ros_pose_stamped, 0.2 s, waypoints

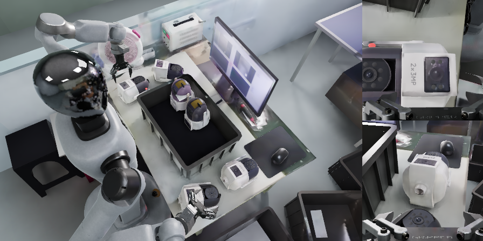R 297 -331 183, 78 23 -58, 26 -96 -2, 102. L 232 530 141, -16 -29 -94, -96 -18 22, 102. Camera 32 -534 1346, 26 45 -85, 87 -49 0
right_pose: {position: {x: 0.2967, y: -0.3314, z: 0.1826}, orientation: {x: -0.881, y: -0.113, z: -0.453, w: 0.070}}
right_gripper: {position: 0.1018}
left_pose: {position: {x: 0.2322, y: 0.5297, z: 0.1414}, orientation: {x: 0.767, y: -0.619, z: 0.029, w: 0.168}}
left_gripper: {position: 0.1018}

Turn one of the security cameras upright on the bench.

left_pose: {position: {x: 0.2322, y: 0.5298, z: 0.1385}, orientation: {x: 0.768, y: -0.618, z: 0.030, w: 0.167}}
